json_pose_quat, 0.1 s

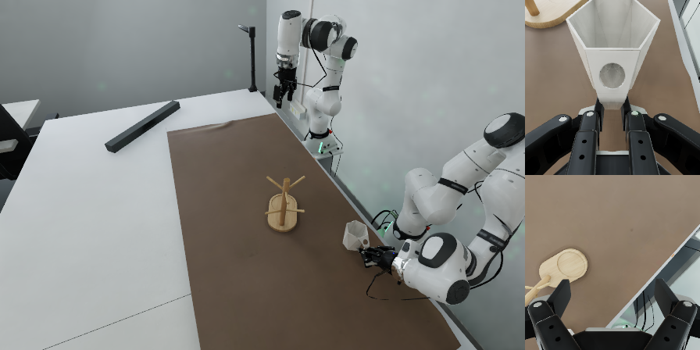R 390 -116 411, 3 2 -100, -82 -57 -3, 88. L 300 472 88, 5 -79 -61, -100 -7 0, 21. Camera 840 846 953, -25 -70 -67, -94 34 0
{"right": {"position": [0.390, -0.116, 0.411], "rotation": [0.014, -0.886, 0.463, -0.009], "gripper": 0.088}, "left": {"position": [0.300, 0.472, 0.088], "rotation": [0.302, 0.655, -0.613, 0.322], "gripper": 0.021}}

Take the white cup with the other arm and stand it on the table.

{"right": {"position": [0.390, -0.116, 0.410], "rotation": [0.012, -0.886, 0.464, -0.008]}, "left": {"position": [0.311, 0.472, 0.069], "rotation": [0.301, 0.656, -0.611, 0.323], "gripper": 0.000}}
